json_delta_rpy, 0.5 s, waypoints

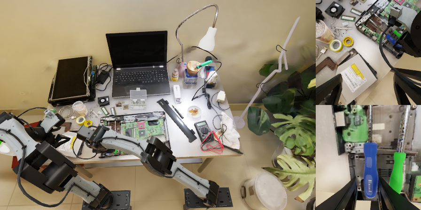R 238 256 38, 21 14 -97, 8 -99 -12, 33. L 251 414 194, 40 -41 -82, -70 -71 2, 77. Camera -84 4 904, 56 -2 -83, -3 -100 0

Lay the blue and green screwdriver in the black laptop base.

{"right": {"position": {"x": 12.9, "y": -16.5, "z": 93.4}, "rotation": {"roll": 5.8, "pitch": -9.1, "yaw": -1.3}, "grip": 0.72}}
